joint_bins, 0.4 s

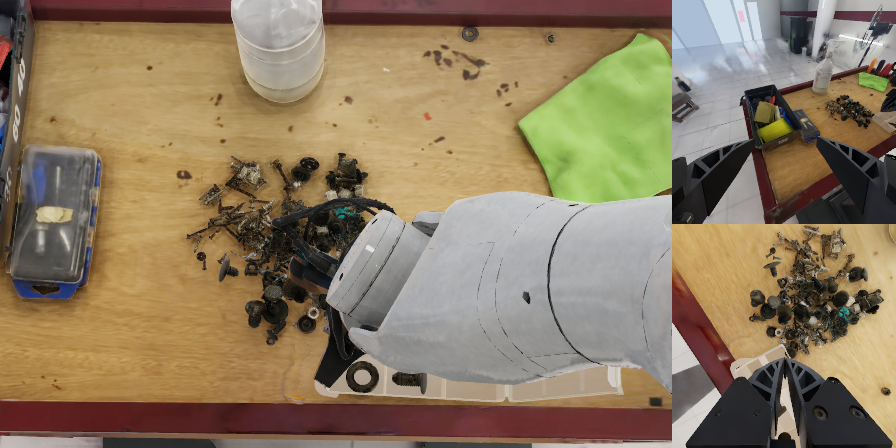R joints 43 -85 -62 -122 135 18 -6, 300 -42 62, 9 15 -98, 86 -51 0, 2. L joints 130 -62 -167 -128 -15 49 -82, 259 414 233, 75 -30 -59, -39 -92 -2, 90. Camera 162 -24 918, 26 0 -96, 2 -100 0

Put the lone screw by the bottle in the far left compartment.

122 124 127 129 129 122 124 0 128 128 128 128 128 128 128 255
